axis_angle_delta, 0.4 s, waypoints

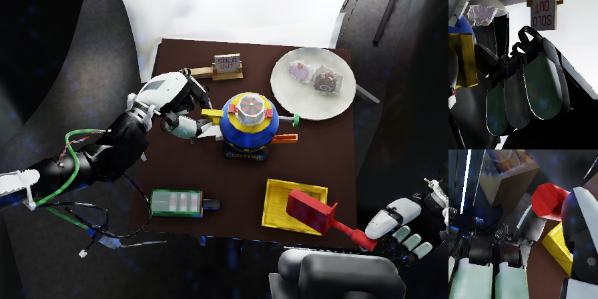R 229 -223 113, 10 100 -1, 50 -4 86, 19, tips 46 94 67, 47 49 71, 21 76 6, 35 74 -10, 48 73 -25. L 449 75 96, -1 -94 -34, 100 -1 0, 13, tips 32 -89 70, 31 -50 73, 20 -73 13, 36 -71 1, 49 -73 -16. Camera 131 19 767, 35 3 -94, 7 -100 0

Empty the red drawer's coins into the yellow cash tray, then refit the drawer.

right position: -1.0 -0.3 -0.3; rotation: -0.19 -0.96 0.22 17.7; gripper: 0.0; thumb: 0.0 0.0 0.0; index: 0.0 0.0 0.0
left rotation: -0.75 0.66 -0.02 0.1; gripper: 0.0; thumb: 0.0 0.0 0.0
